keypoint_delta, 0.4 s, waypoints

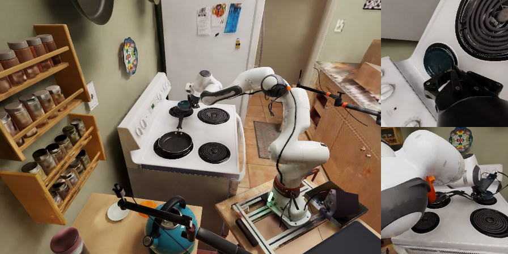R 5 770 1341, -25 90 36, 53 44 -72, 7. Camera 847, 0 58 82, 100 0 0

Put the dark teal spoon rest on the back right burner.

R475525529493505485488498497
